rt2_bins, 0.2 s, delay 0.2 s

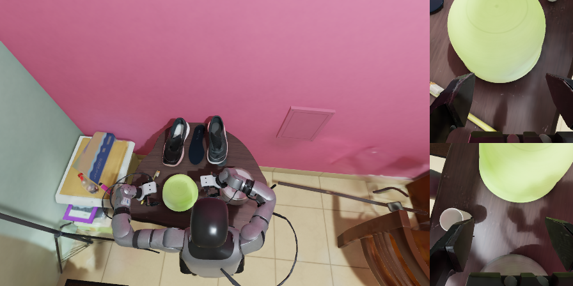R 253 27 108, -10 55 -83, 99 17 -1, 79. L 223 262 97, 17 -67 -73, -97 -23 -2, 79. Camera -105 9 1205, 49 -1 -87, 2 -100 2

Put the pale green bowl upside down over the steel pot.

0 131 132 126 128 128 128 0 130 128 127 132 128 127 1
